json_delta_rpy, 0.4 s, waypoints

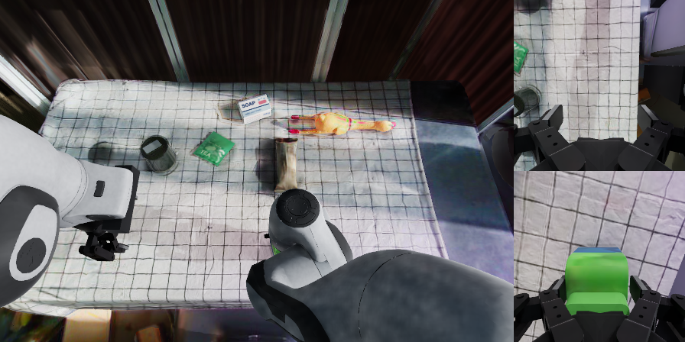R 362 -67 67, 1 0 -100, -96 -27 -1, 69. L 343 236 319, 5 -7 -100, -100 -3 -5, 85. Camera 208 -19 858, 42 4 -91, 5 -100 -2

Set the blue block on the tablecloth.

{"right": {"position": {"x": 2.0, "y": 0.1, "z": 8.0}, "rotation": {"roll": -0.2, "pitch": 0.3, "yaw": 0.6}, "grip": 0.23}, "left": {"position": {"x": 13.2, "y": -59.4, "z": -50.0}, "rotation": {"roll": -10.7, "pitch": 1.1, "yaw": 0.4}}}
